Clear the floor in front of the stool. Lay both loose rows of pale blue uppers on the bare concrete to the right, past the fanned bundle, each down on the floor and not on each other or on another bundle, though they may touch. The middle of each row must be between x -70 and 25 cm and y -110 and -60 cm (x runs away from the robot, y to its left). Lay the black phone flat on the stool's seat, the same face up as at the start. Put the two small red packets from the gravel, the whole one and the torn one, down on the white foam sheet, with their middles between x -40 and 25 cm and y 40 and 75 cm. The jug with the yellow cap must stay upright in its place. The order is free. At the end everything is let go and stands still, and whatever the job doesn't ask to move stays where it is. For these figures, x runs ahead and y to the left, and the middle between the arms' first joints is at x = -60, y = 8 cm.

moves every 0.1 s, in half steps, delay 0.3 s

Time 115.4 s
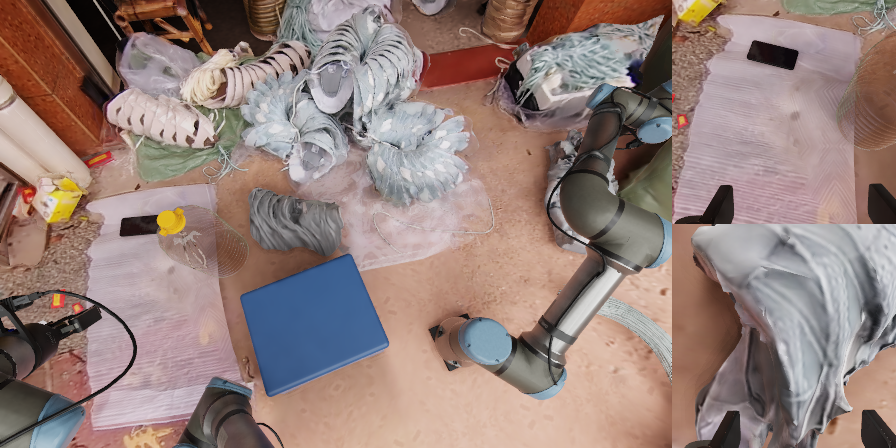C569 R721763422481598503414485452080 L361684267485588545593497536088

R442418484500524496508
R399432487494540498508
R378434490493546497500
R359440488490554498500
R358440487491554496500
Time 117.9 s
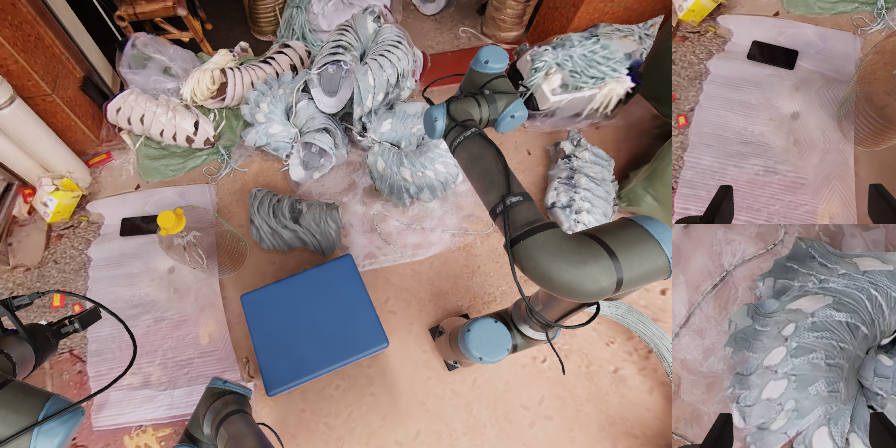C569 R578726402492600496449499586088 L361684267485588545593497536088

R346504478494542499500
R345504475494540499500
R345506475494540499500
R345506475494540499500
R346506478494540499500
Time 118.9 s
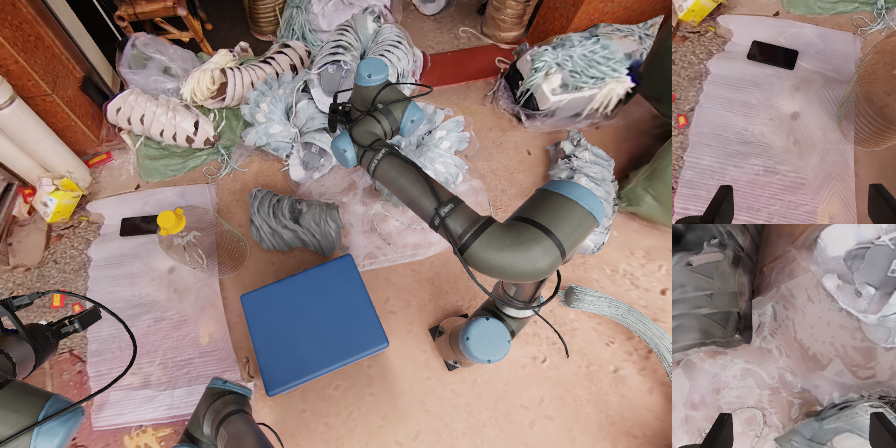C569 R507728391489599493511508599088 L361684267485588545593497536088

R347534481496536500500
R350540480497536501500
R352548480498536499500
R354554481498536499500
R357562485498534499500
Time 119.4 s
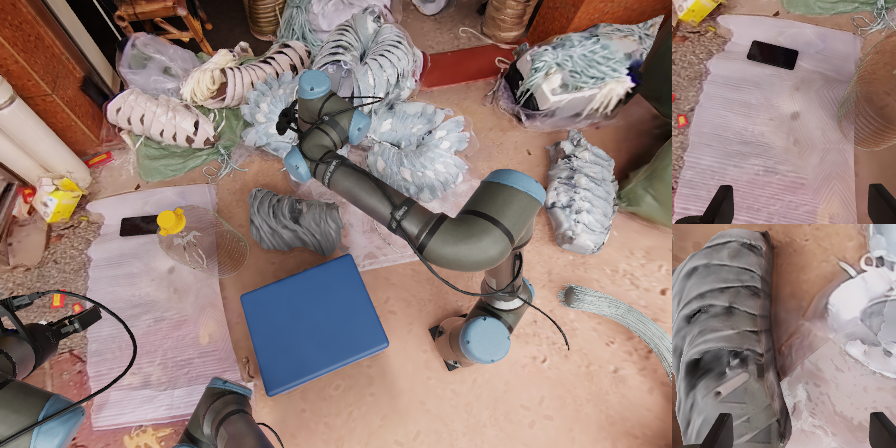C569 R472733386487599494540511591088 L361684267485588545593497536088

R361568484499534502500
R379562488500530500500
R396556488500526500500
R431540494500518500500
R455530494500512500500
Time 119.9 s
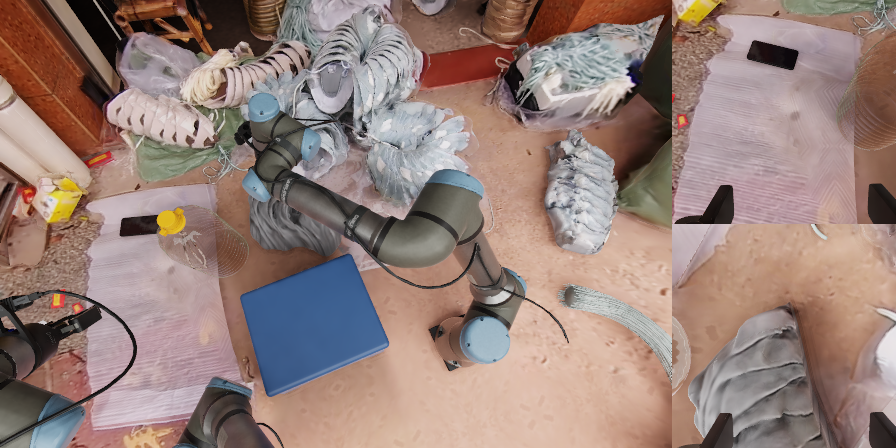C569 R440745382486599496563512577088 L361684267485588545593497536088

R481514498
R492506499
hold
hold
R499516502498498499500
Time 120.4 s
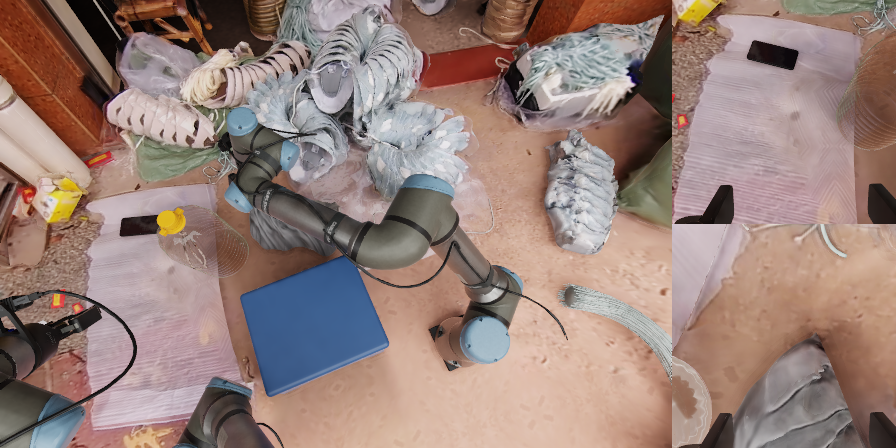C569 R427752381485599498571512569088 L361684267485588545593497536088

R499528502
R496562505495498496500
R495586507492498492500
R492606508491498490500
R495602507492496492500
R501582498495498496500
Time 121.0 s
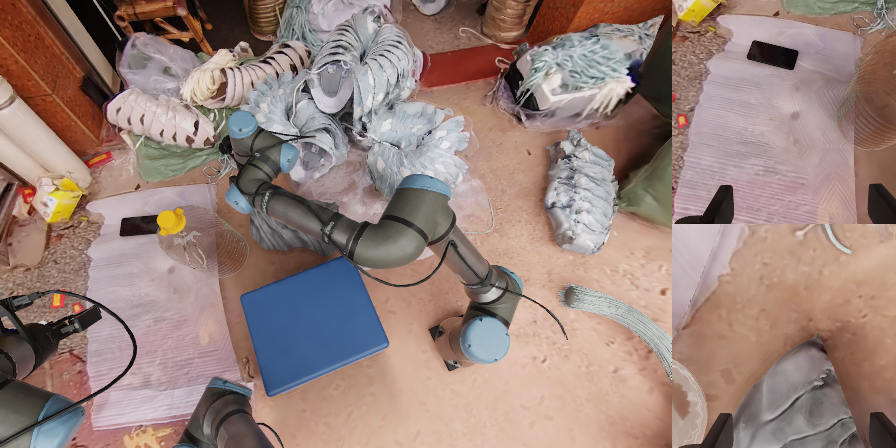C569 R426759381487599496571512570088 L361684267485588545593497536088

R506564492
R510544487
R511534485
R507514490
R507508494
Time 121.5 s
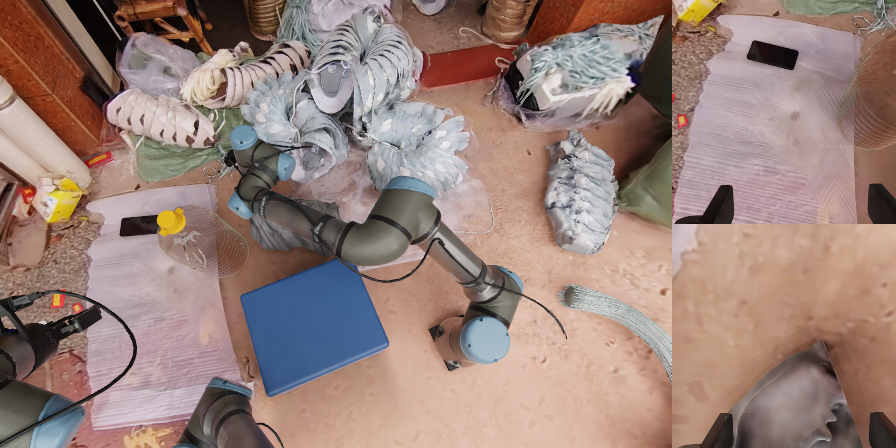C569 R426778381491599492570512570088 L361684267485588545593497536088

R503504499499500497460
R503504499499500497460
R502504501499500497460
R504506500501500498460
R504506502500500500460
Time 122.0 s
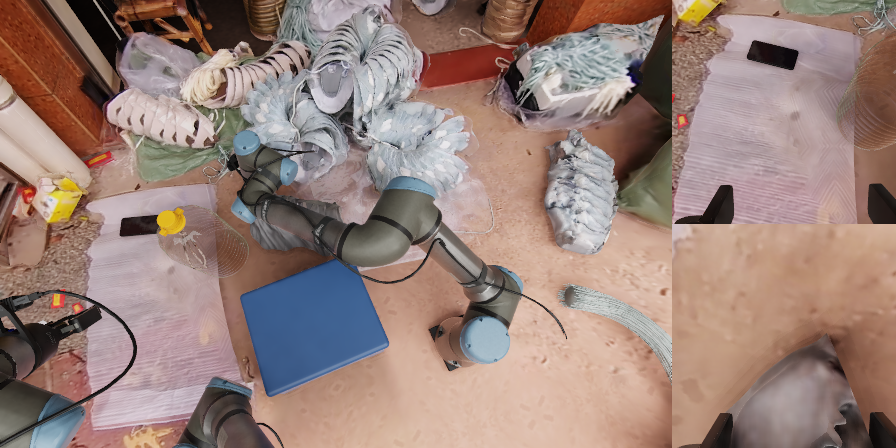C569 R427781379491599492570512570085 L361684267485588545593497536088

R506506502500500500460
R504504500
R506506501
R506506501
R506504501
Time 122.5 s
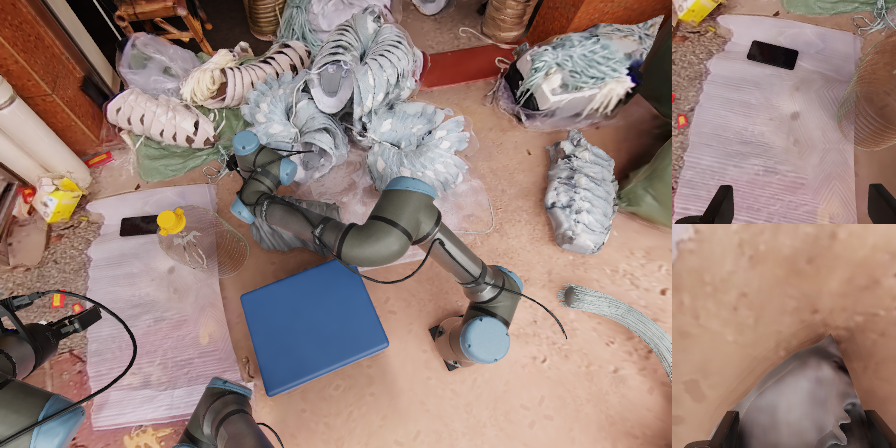C569 R426781379491599492570512570081 L361684267485588545593497536088

R506504501
R506504501
R506506501
R506506501
R506506501
R506506501
R506504501
R506498501500500500490
R507492499503500503490
R510474498506500511490
R512456497510500517490
R514424493515500526490
R518406493518498529490
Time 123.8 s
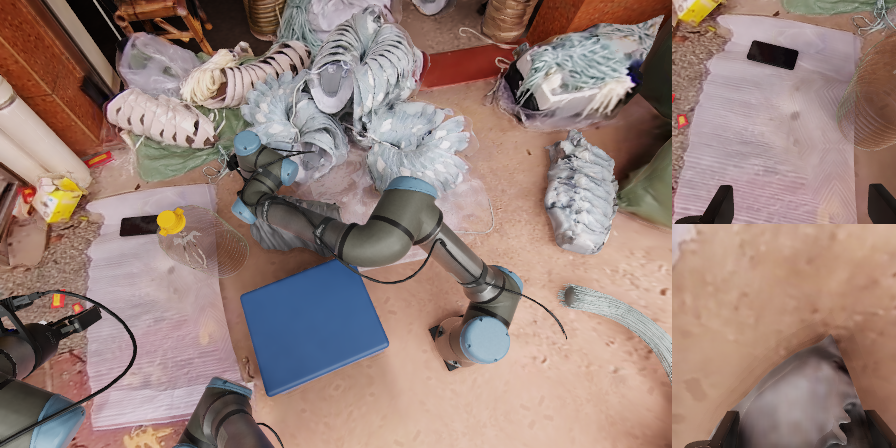C569 R427780379489599493570513570081 L361684267485588545593497536088

R522390494520498535490
R521382496520498535490
R523378501521498537490
R524376504521496537490
R528378505522494540490
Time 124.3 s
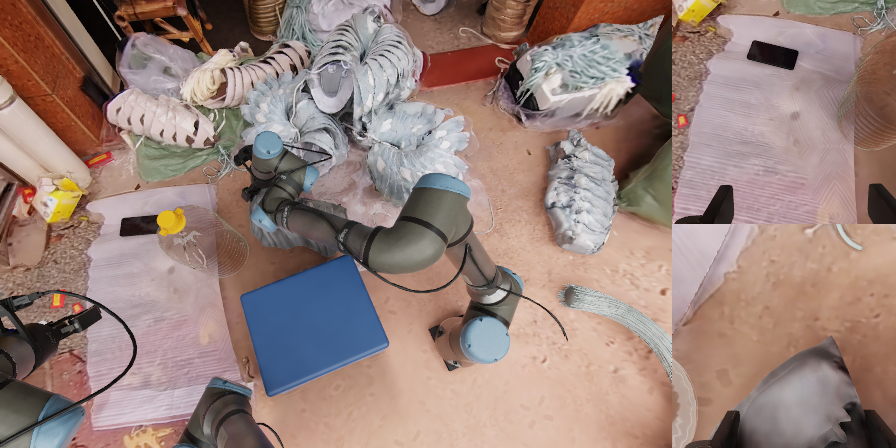C569 R431762377469595505566518573080 L361684267485588545593497536088

R532378507524494541490
R541382506525494543490
R550384506528494547490
R566394502528492551490
R577402498529492554490
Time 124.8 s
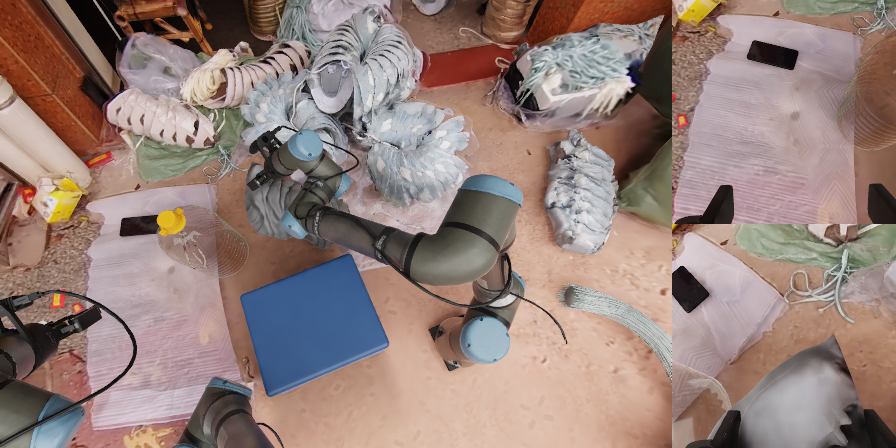C569 R437735378441579518557524579079 L361684267485588545593497536088

R587418489528494551490
R590424482527496549490
R585440475524496541490
R576452476521498537490
R562448481515498526490
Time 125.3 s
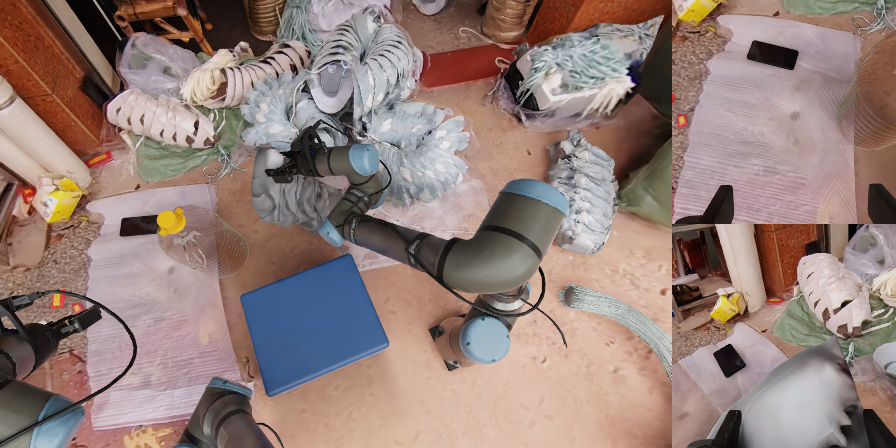C569 R452714377415545528542525587078 L361684267485588545593497536088

R557438488509500519490
R551416498505500509490
R549404503
R536416507
R524440506
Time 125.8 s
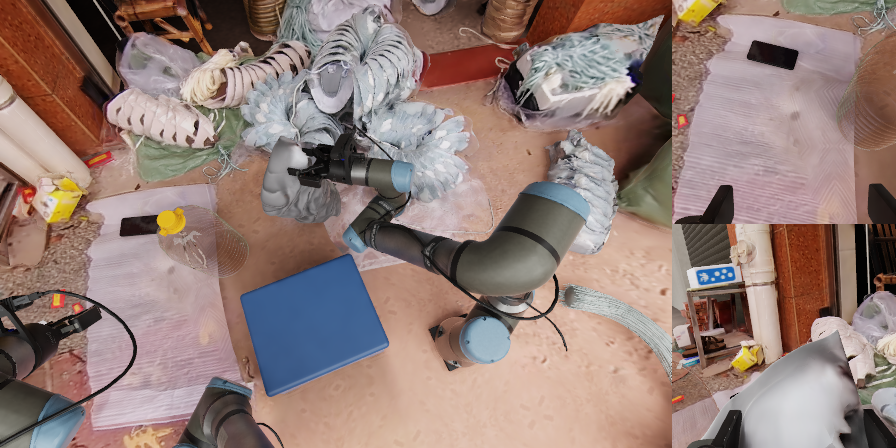C569 R467701373407521531535523591078 L361684267485588545593497536088

R510472502
R506484502
R502494501
R502494501
R502494501
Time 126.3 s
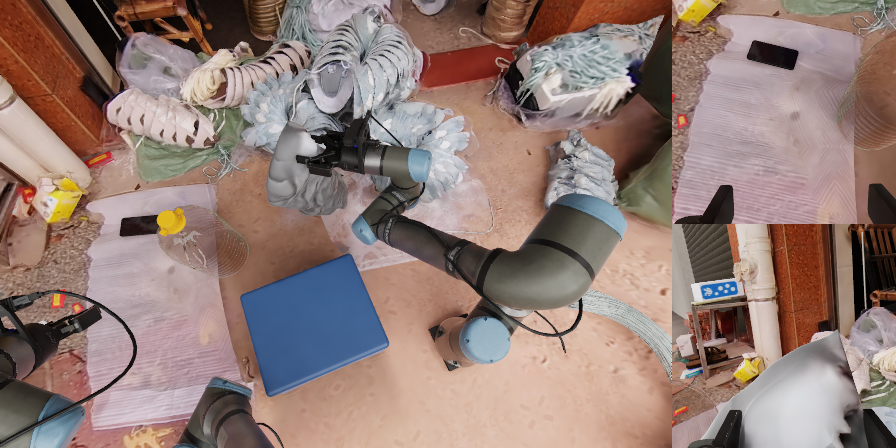C569 R473688374407520531535523591078 L361684267485588545593497536088

R502494501
R502496501
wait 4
R511492500500502500490
R523488501500506500490
R556474506501516498490
R580466510499522497490
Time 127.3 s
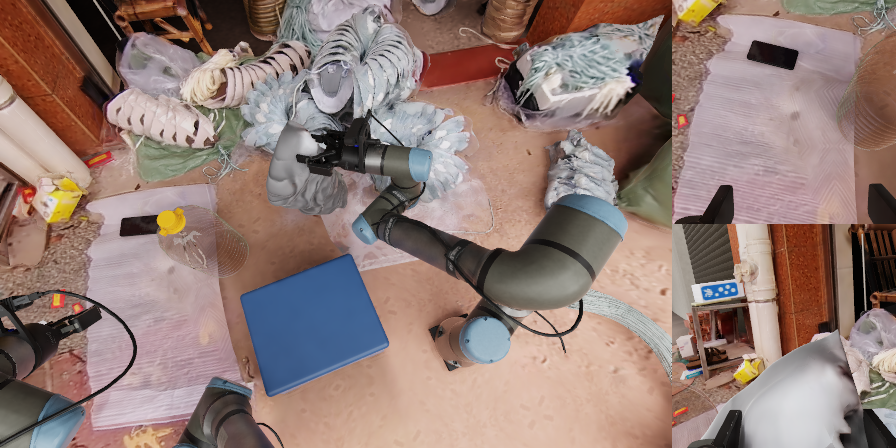C569 R474688374407519531535523591078 L361684267485588545593497536088

R614446514499532497490
R630438516499536497490
R643436515502540496490
R648440515502538496490
R649448511501538498490
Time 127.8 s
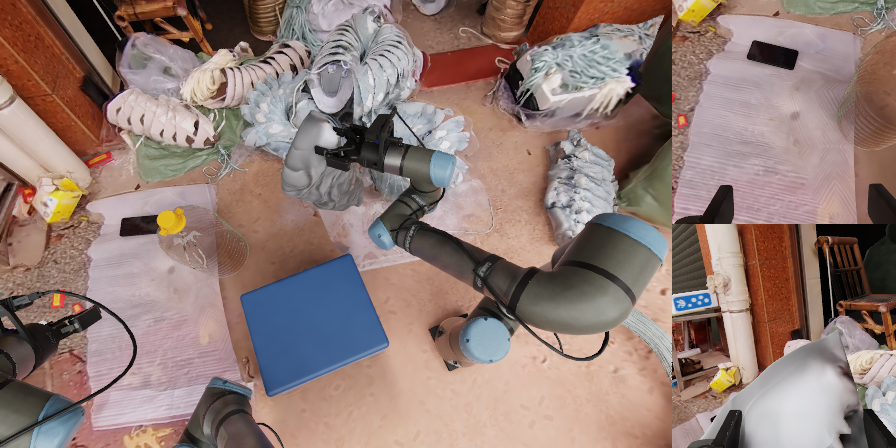C569 R490679376413520546549522584078 L361684267485588545593497536088

R654452511501538498490
R655464508501538498490
R659470505499538497490
R658480502498536499490
R660484501498536499490
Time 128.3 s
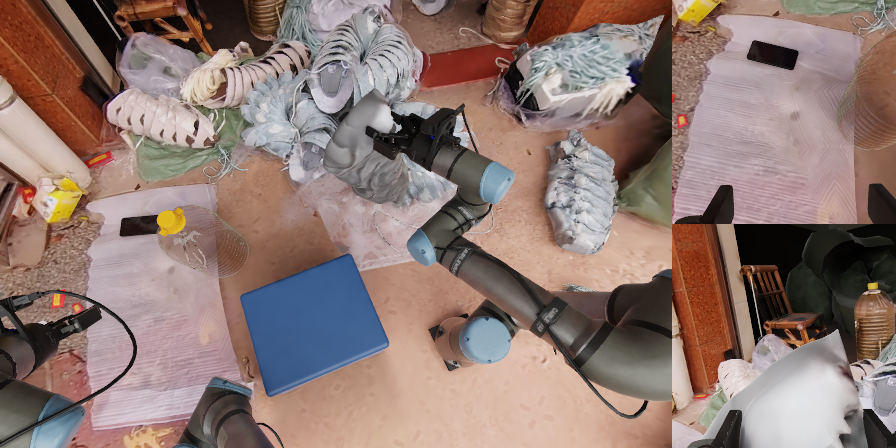C569 R524666379431521570573520566078 L361684267485588545593497536088

R661496499500534500490
R662500497500534500490
R661506495500534500490
R661504495498534499490
R662506493498534499490
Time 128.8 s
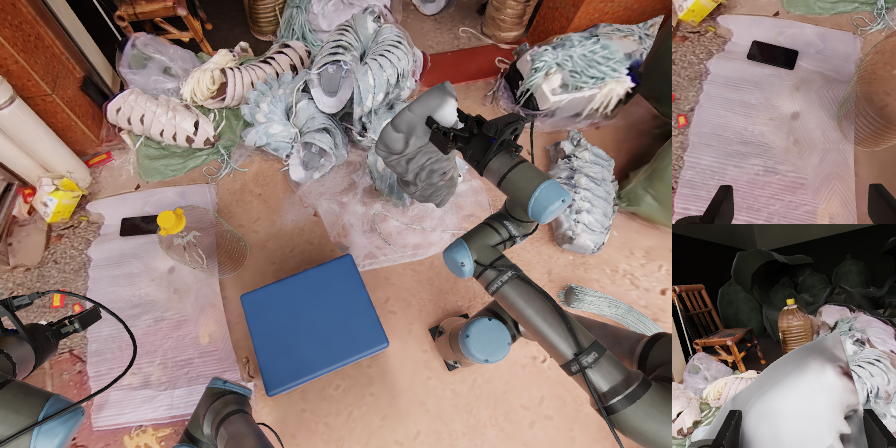C569 R561661379454521586588519543078 L361684267485588545593497536088

R662506493498534499490
R660514486500534500490
R658522480500532500490
R652536465500530500490
R646548453498526499490
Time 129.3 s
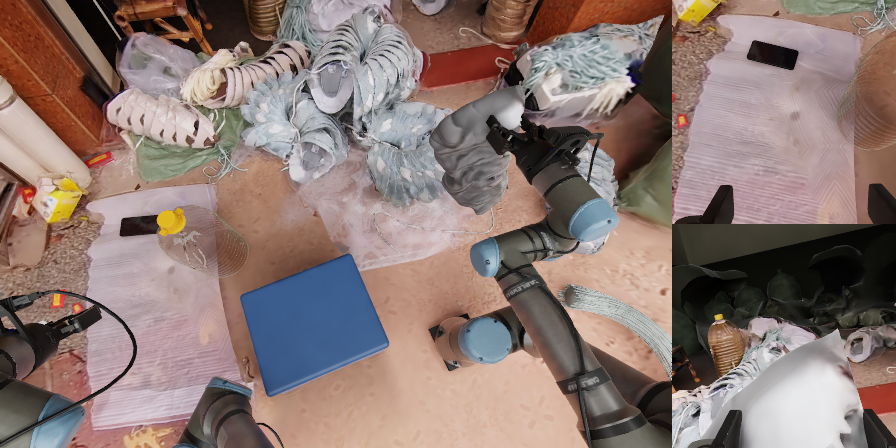C569 R598661377478521595597519518078 L361684267485588545593497536088

R627568437498522499490
R616578426500520500490
R592596411499514502490
R580600404499510502490
R566608400497506501490
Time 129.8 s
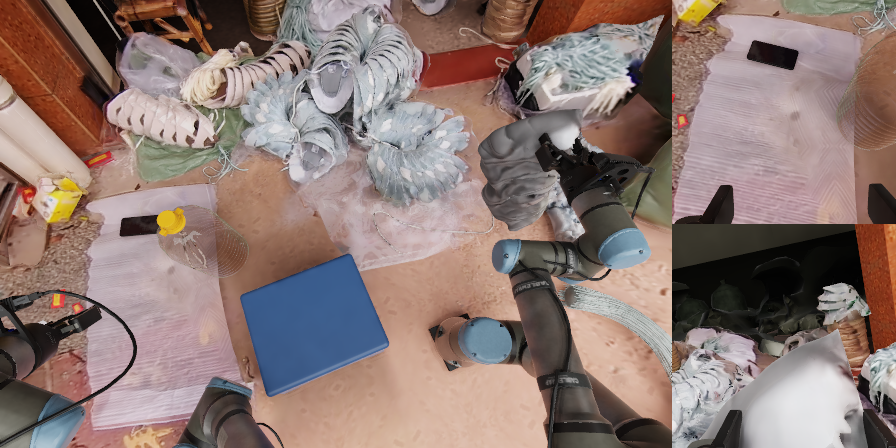C569 R630670367499521598598519497078 L361684267485588545593497536088

R565608399498508499490
R556612415
R549614432
R535596474495502502490
R527576503490502502490
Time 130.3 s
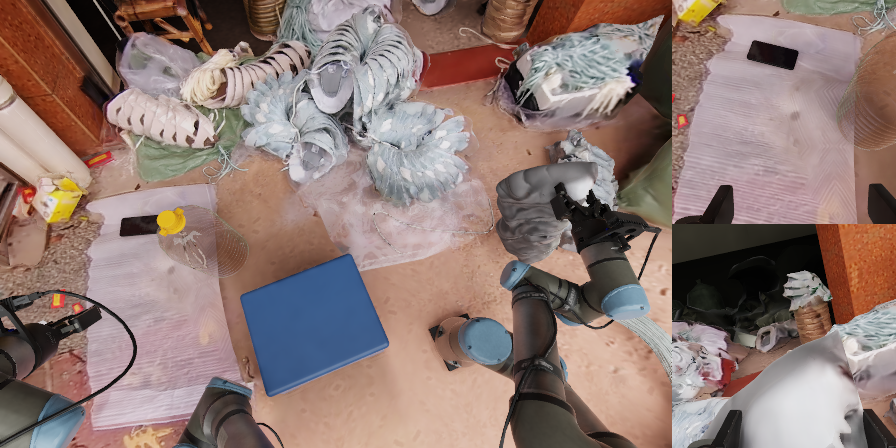C569 R648693345507521598598519489078 L361684267485588545593497536088

R522540551480502507490
R525524578473502508490
R531518605462504512490
R534520610462504512490
R538526614460504513490
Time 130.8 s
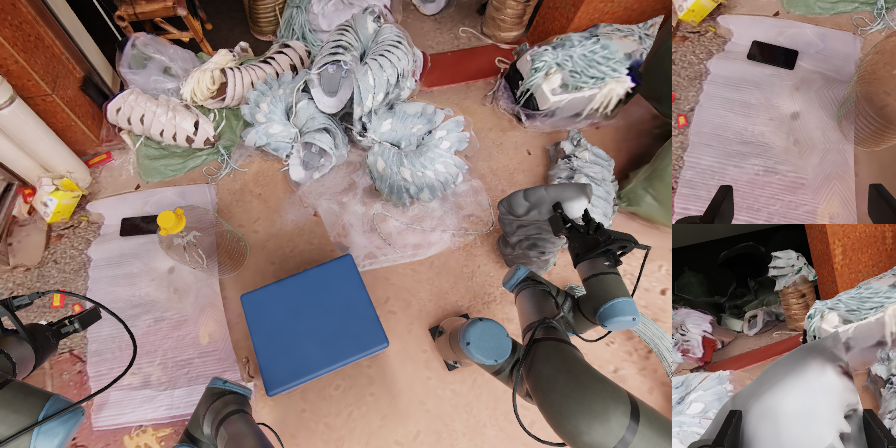C569 R655709344508528596597520486077 L361684267485588545593497536088

R537528613462504512490
R538534614462504512490
R537538612464504513490
R541546609465504511490
R540552606467504512490
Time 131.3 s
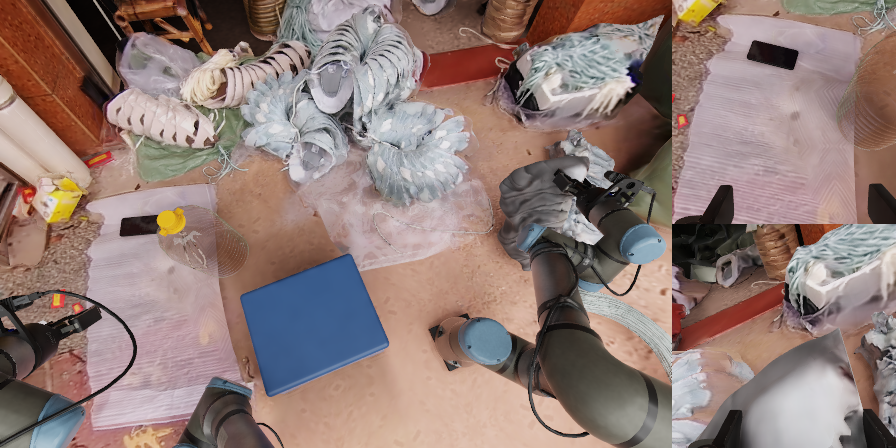C569 R664713369507555583594523476077 L361684267485588545593497536088

R539562602469504511490
R538568599469504511490
R534576593470504509490
R533582590470506509490
R530590582472504510490
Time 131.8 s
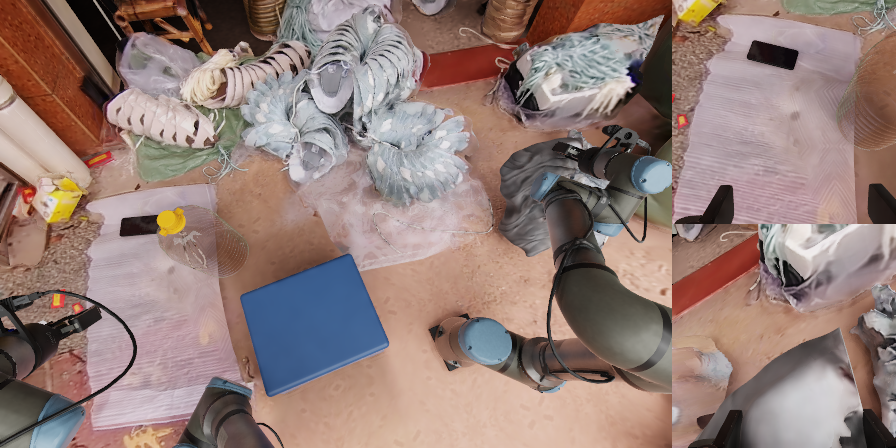C569 R673723394504575566591524467077 L361684267485588545593497536088

R527596579474504511490
R524604571472502510490
R522610566472504510490
R518614555470504509490
R515616546470504509490
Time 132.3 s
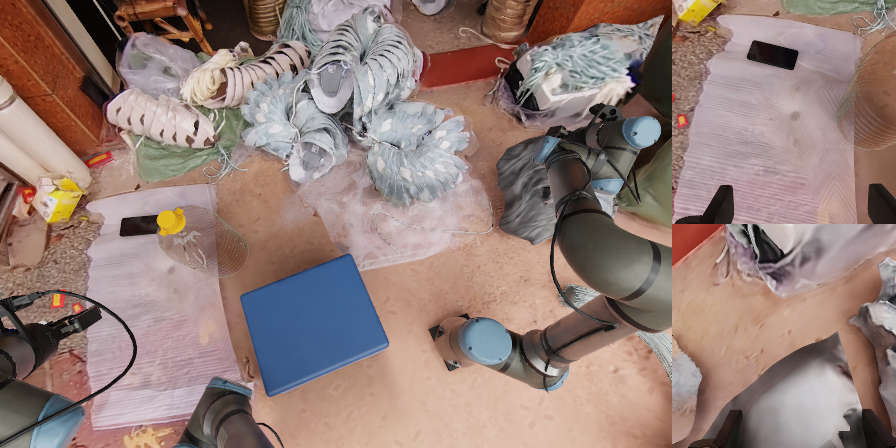C569 R681741413500587549589523459077 L361684267485588545593497536088

R510604533470502509490
R507592525473500508490
R504580517473500508490
R503578514472500510490
R501562509475502509490
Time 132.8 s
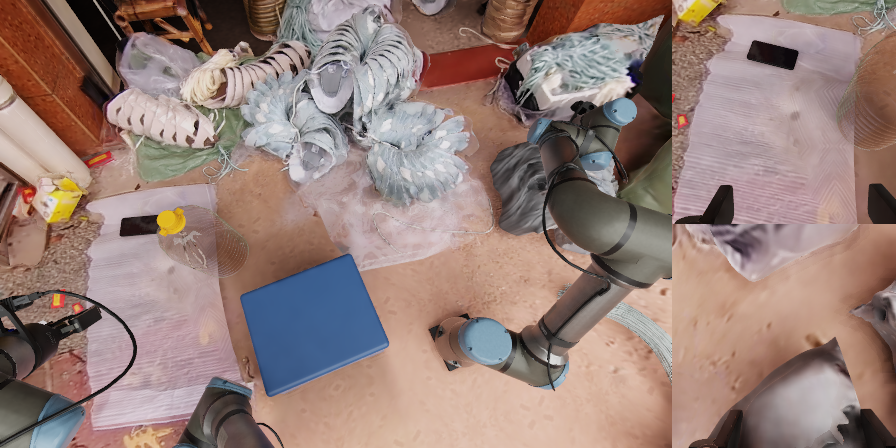C569 R685764425495596529586519453077 L361684267485588545593497536088

R499548506480500507490
R497526501490500504490
R497516501
R497508497497500501514
R497508497498500499512
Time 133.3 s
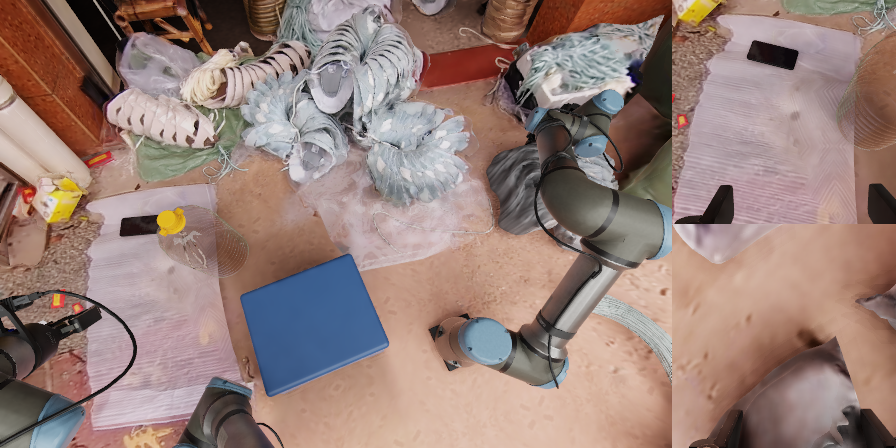C569 R686776428489599512585515449077 L361684267485588545593497536088

R497508497498500499512
R497508497497500501509
hold
hold
R499504497
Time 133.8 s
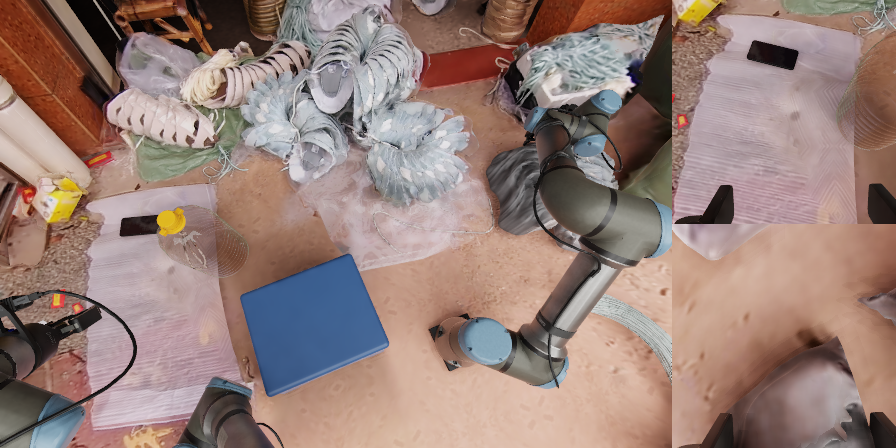C569 R686778428489599511585515450088 L361684267485588545593497536088

hold
hold
R503488499
R503474497
R505436493
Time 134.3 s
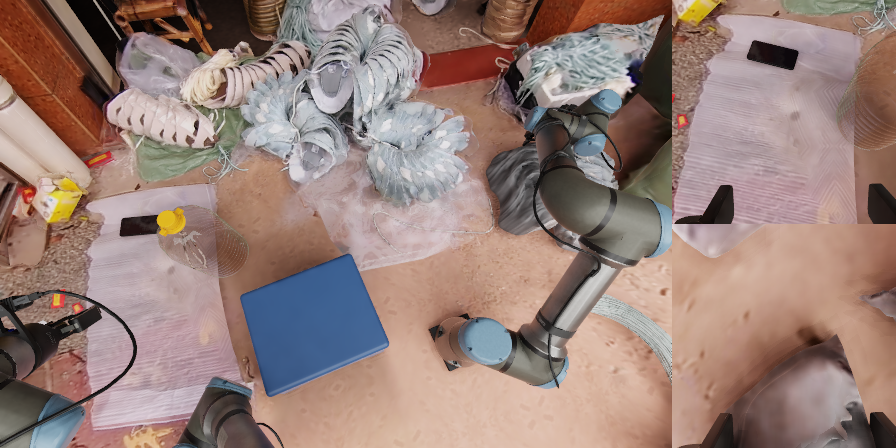C569 R686778428488599510585515449088 L361684267485588545593497536088

R507404488
R493372475
R479362463
R466368457
R463388458
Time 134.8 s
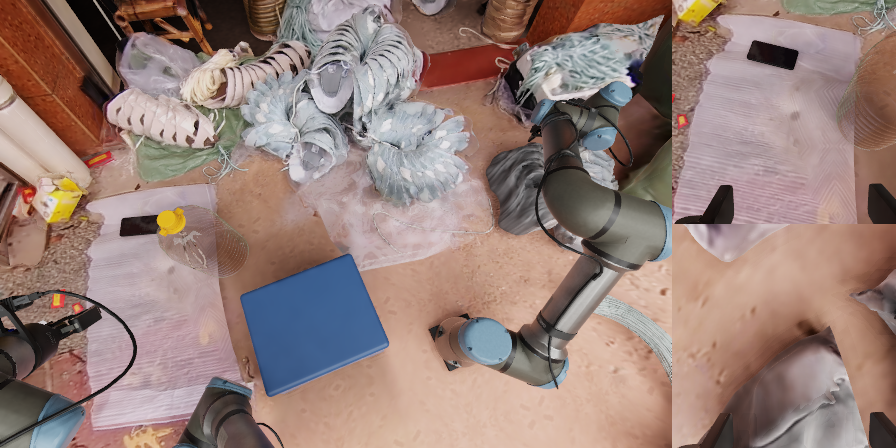C569 R686767426488599509585515449088 L361684267485588545593497536088

R473424471
R482448481
R492476492
R495486496
R500496500
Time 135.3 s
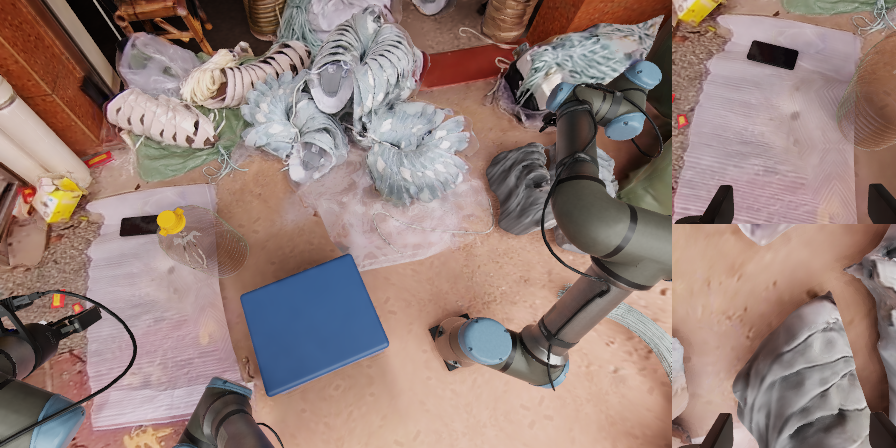C569 R680743418488599510585515449088 L361684267485588545593497536088

hold
R500496500
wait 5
L490508502498500499470
L481516505498502499470
L454540511492504499472
L435558516490504498489
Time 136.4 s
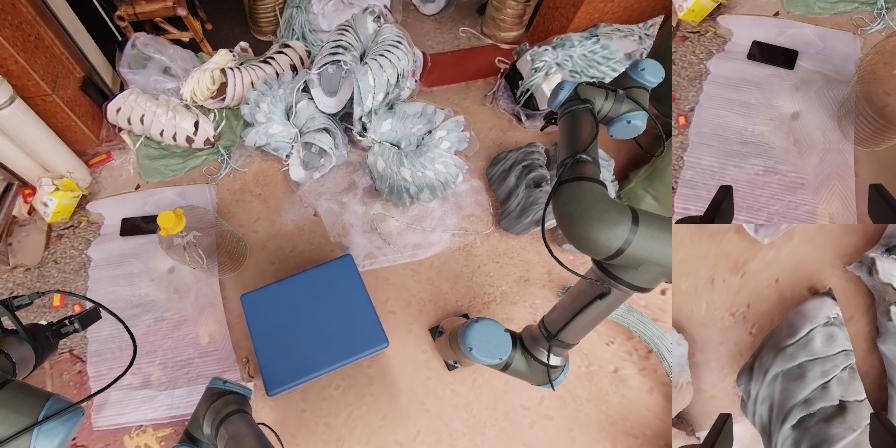C569 R679741417488599510585515449088 L361684267485588545593497536087

L406582523484506496500
L394592524484508496500
L384600527482508497500
L384598527482508497500
L383598529482508497500
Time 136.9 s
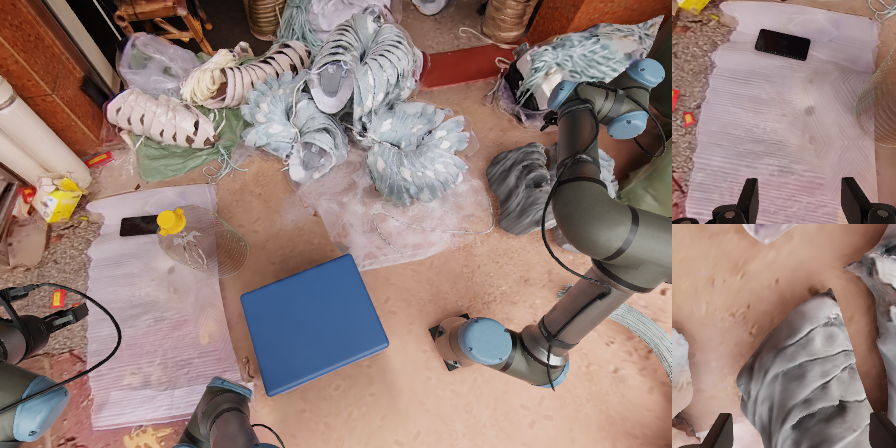C569 R679741417488599510585515449088 L347696271488591539594498534058

L383596529483508495500
L385596529484508497500
L384596527482508497500
L384598527482510497500
L383598529483508495500
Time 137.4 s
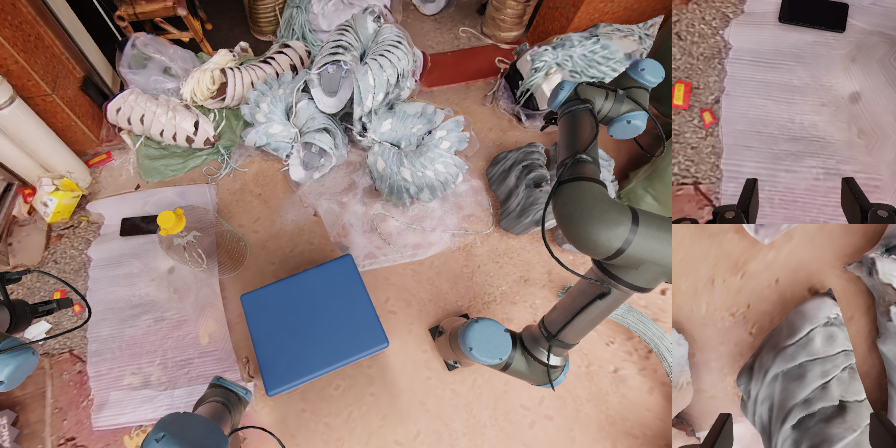C569 R679741417488599510585515449088 L321718277493596527596500528058

L385598529483508495500
L383598529482508497500
L386600528484508497500
L389604527486508498500
L393608526488506497500
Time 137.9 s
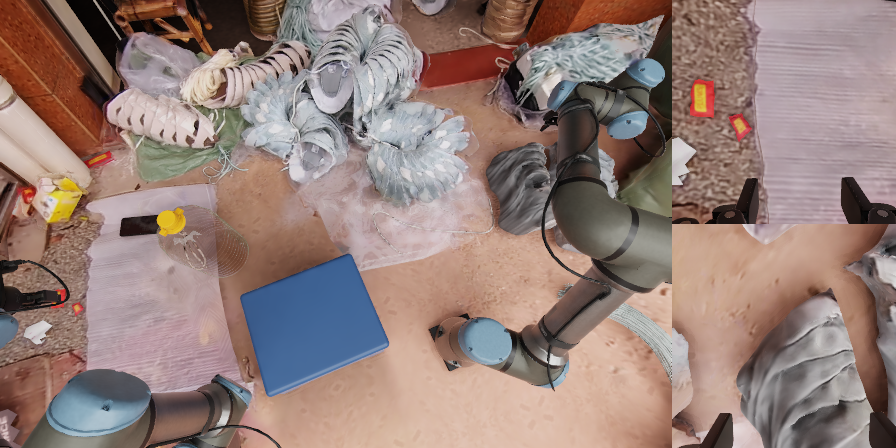C569 R679741417488599510585515449088 L294740283497599513598500522058

L396612525488506497500
L400618525490504498500
L404620522492504499500
L420612518
L433600515
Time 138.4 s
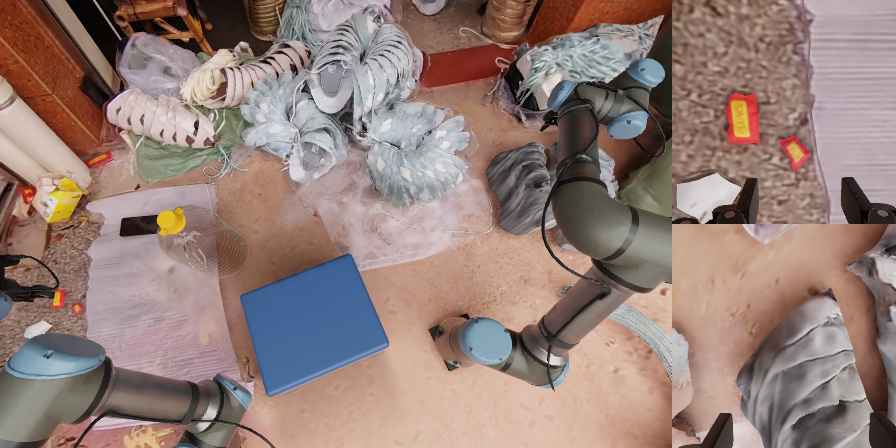C569 R679741417488599510585515449088 L270765289500600503599500516058

L457570510
L469548506
L487520501
L494510499
hold
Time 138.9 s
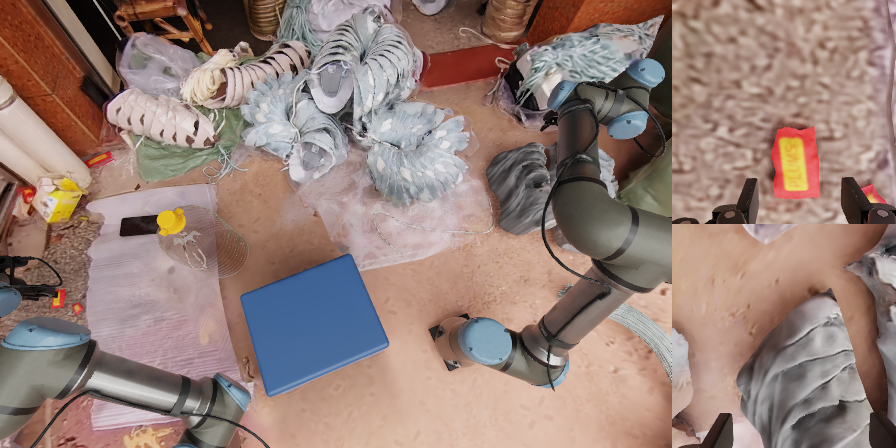C569 R679741417488599510585515449088 L255786293500600500599500515058

hold
L501512498
L503524497
L507544494500498500500
L509554493498496499500
L507550494
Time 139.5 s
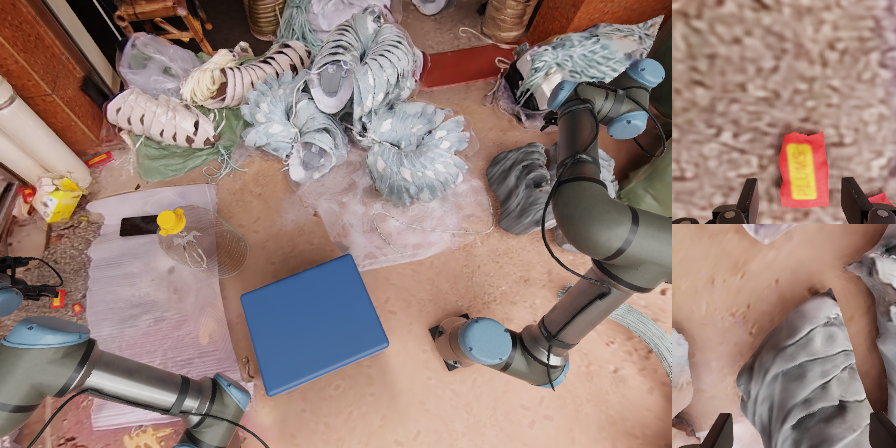C569 R679741417488599510585515449088 L253789293500600500599500515058

L505538498
L504522502500500500460
L502512501500500500460
L502504501500500500460
L504502500501500498460
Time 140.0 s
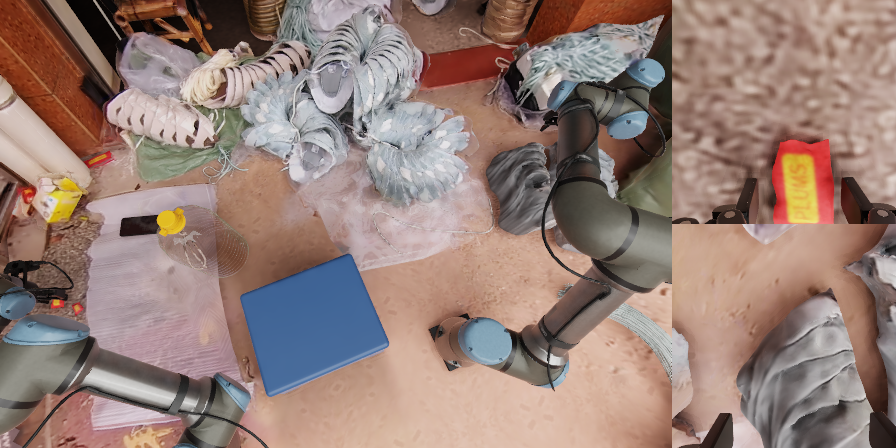C569 R679741417488599510585515449088 L254798292500600500599500517058

L500496500501500498463
L500496500501500498463
L501496498498500499463
hold
hold
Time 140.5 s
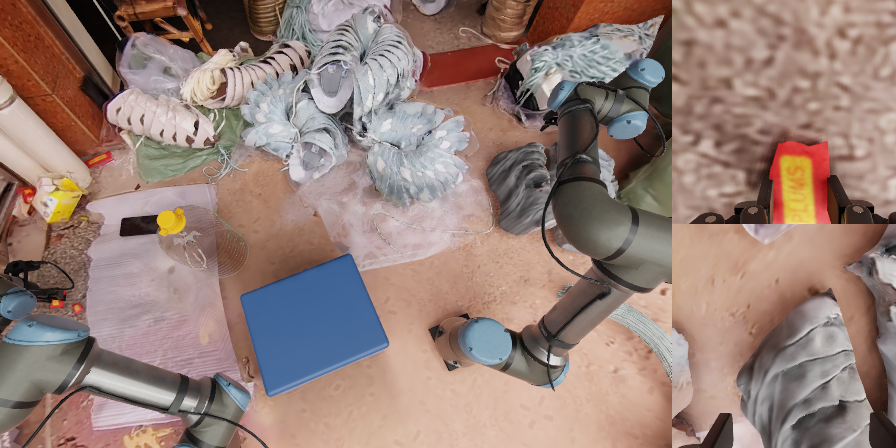C569 R679741417488599510585515449088 L254798292500600500599500517038

hold
hold
L503486503
L505470504
L524444515
L540426524
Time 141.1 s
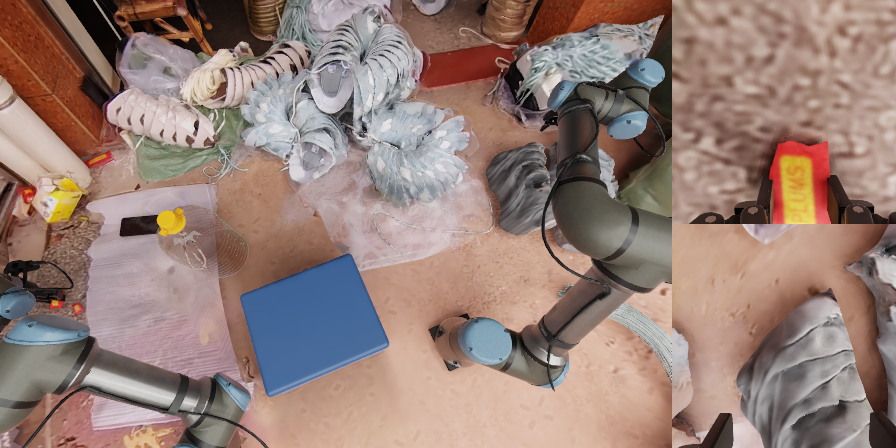C569 R679741417488599510585515449088 L254797292500600499599500517038

L578438546
L605464560
L632486573
L637490576
L624500570
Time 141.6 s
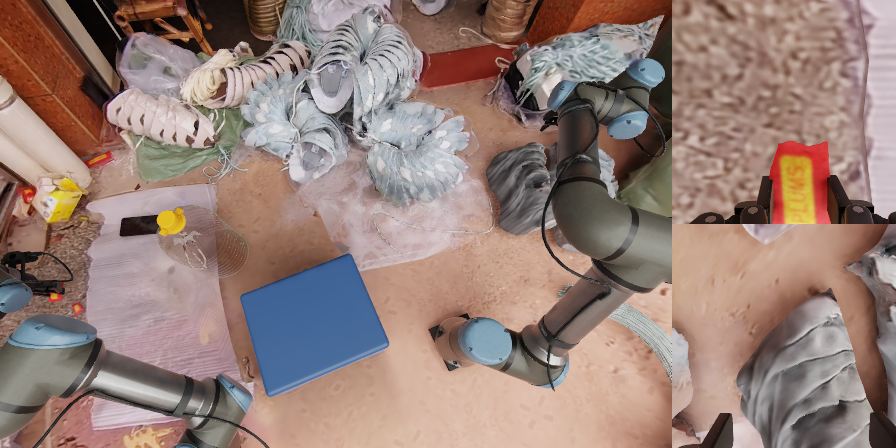C569 R679741417488599510585515449088 L264786298500600499599500517038

L609508561
L572532541
L545552526
L516554509
L509548504
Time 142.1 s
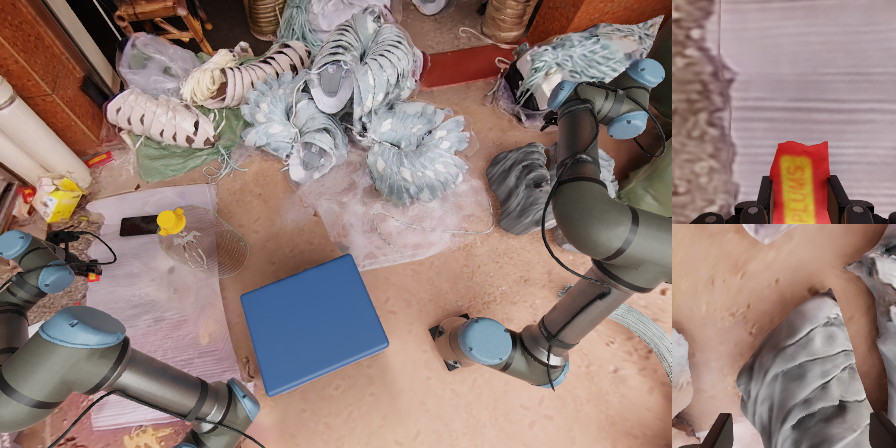C569 R679741417488599510585515449088 L291786313500600499599500517038

L503524499501500498521
L502514501501500498521
L501504498500500500521
L499502497500500500514
hold
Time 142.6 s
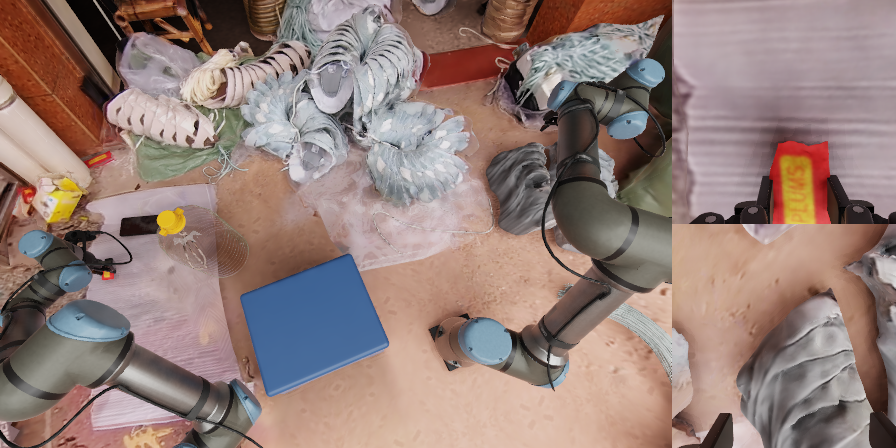C569 R679741417488599510585515449088 L295794315500600500599500517041

hold
hold
hold
L499490497
L497478497
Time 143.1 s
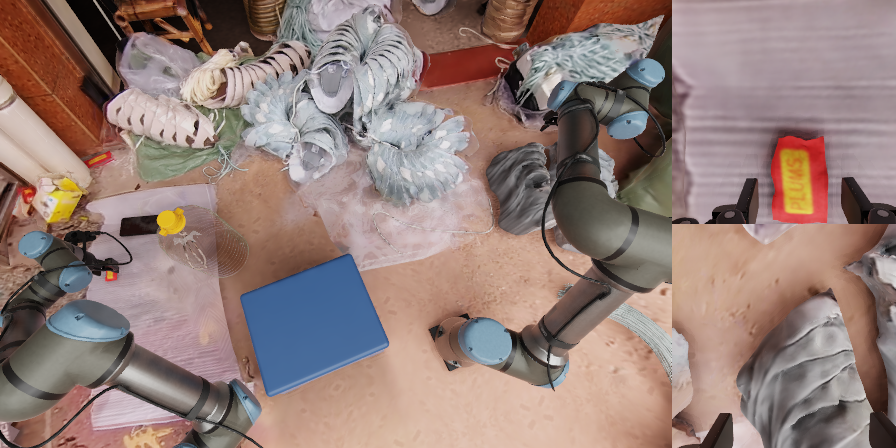C569 R679741417488599510585515449088 L295795315501600500599499517059

L488456482500494500488
L476440470500488500488
L456452440500474500488
L445474420500464500500
L432496399501452503500
L428500393501448503500
L434504405499454502500
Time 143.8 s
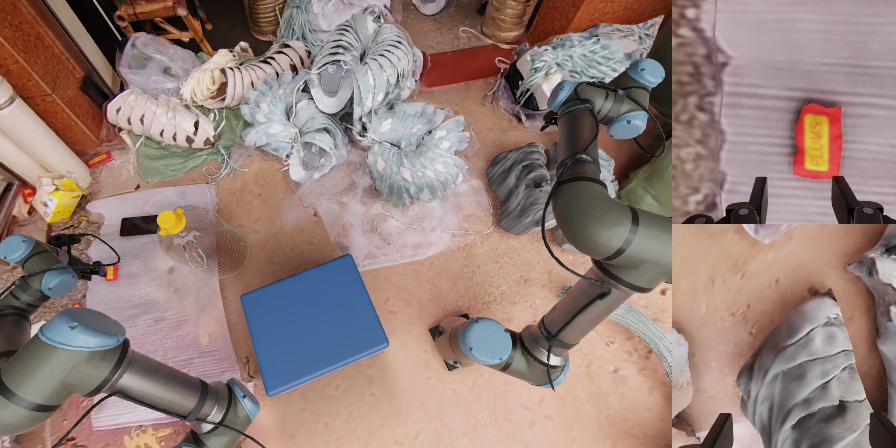C569 R679741417488599510585515449088 L291786308501600499596499527046

L445502420500462500500
L465502448500476500500
L476500464502484501500
L488498486500494500500
L494496493
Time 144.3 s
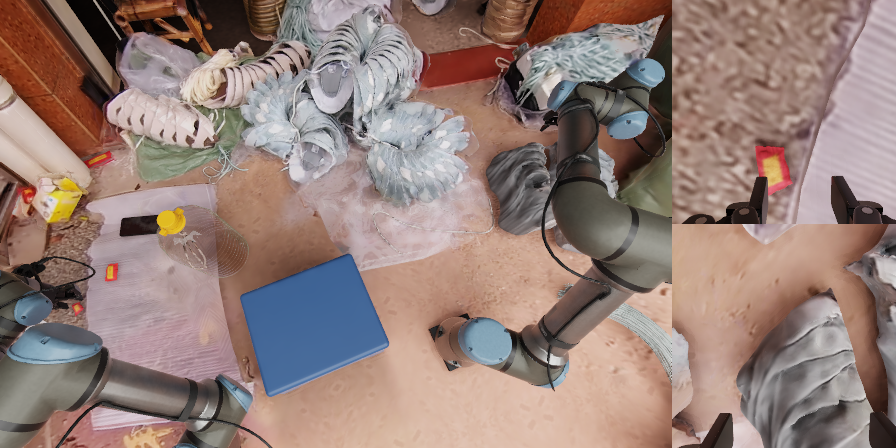C569 R679741417488599510585515449088 L277787287501600499582500558046

hold
hold
hold
L499510502
L500522504502502501500
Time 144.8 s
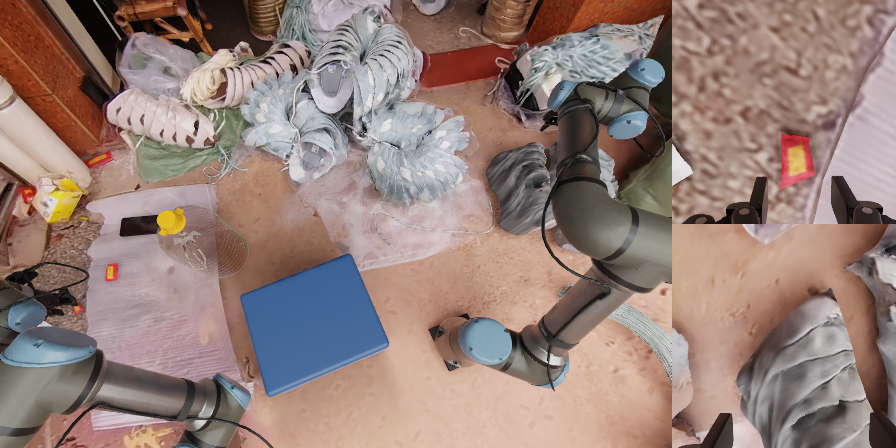C569 R679741417488599510585515449088 L274787283501600500579500562046

L500542504502504501500
L502554505500506500500
L501550503
L502540501
L502522501500500500460
L502512501500500500460
L502502501500500500460
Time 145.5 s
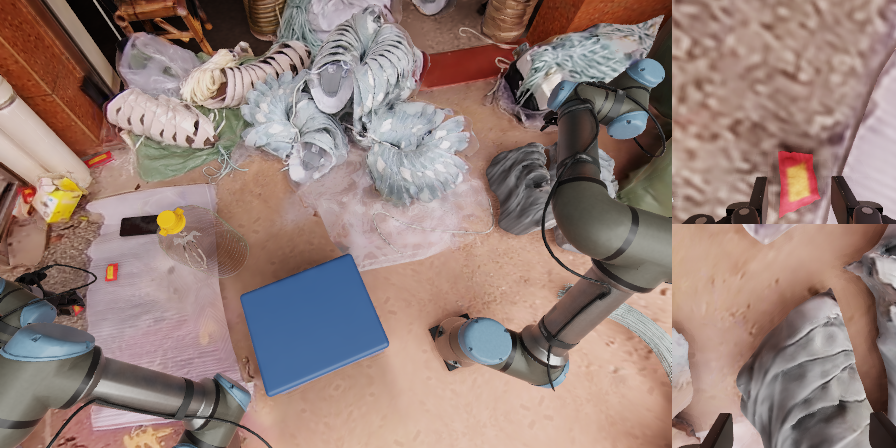C569 R679741417488599510585515449088 L274796284500600500580500560046

L503498499500500500472
L502498501500500500473
L503498499500500500473
L502498501500500500473
hold
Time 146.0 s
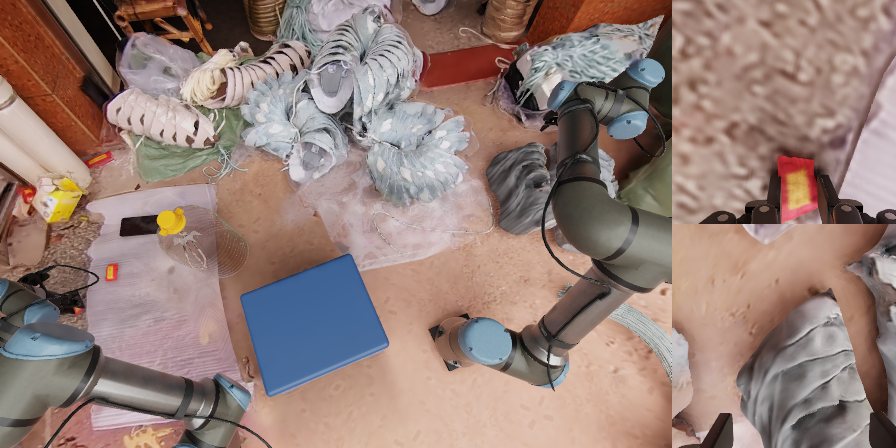C569 R679741417488599510585515449088 L274797284500600500580500560027

hold
L502484501
L504470502
L523446512
L541430522
L581444539
L610470549
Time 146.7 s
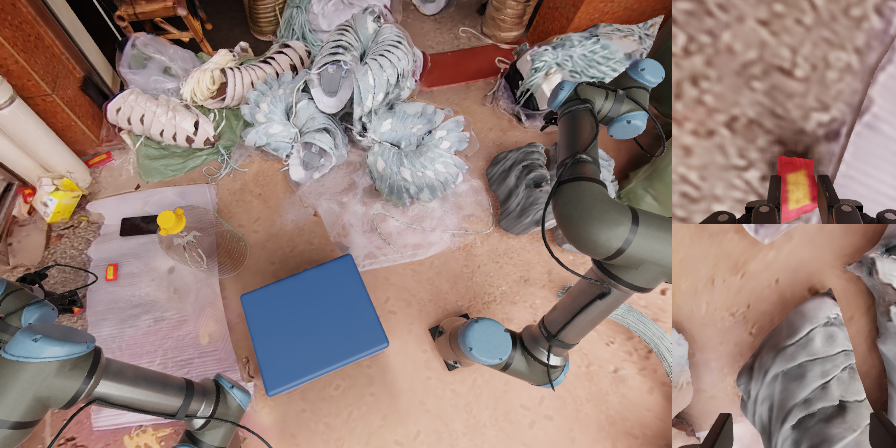C569 R679741417488599510585515449088 L275794284500600500580500560027

L621500554
L610508549
L573536533
L546554520
L515558506
